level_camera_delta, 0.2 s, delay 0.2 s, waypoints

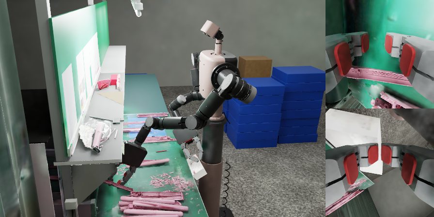R 234 1012 1782, 40 65 -65, 87 -48 6, 9. L -274 1005 1504, -50 85 -15, 82 52 23, 40. Camera 1027, 0 34 94, 100 0 0

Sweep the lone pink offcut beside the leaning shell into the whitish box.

R500500500500501501499 L509500503500490500499
